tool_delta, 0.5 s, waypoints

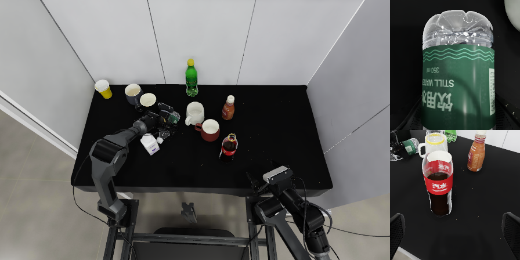R 223 749 233, -36 49 79, 90 -3 43, 94. L -154 955 530, 18 91 37, 90 0 -43, 58. Camera 977, -2 88 47, 100 2 0

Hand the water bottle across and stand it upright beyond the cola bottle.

R500500500500500499497 L505501497500503499460
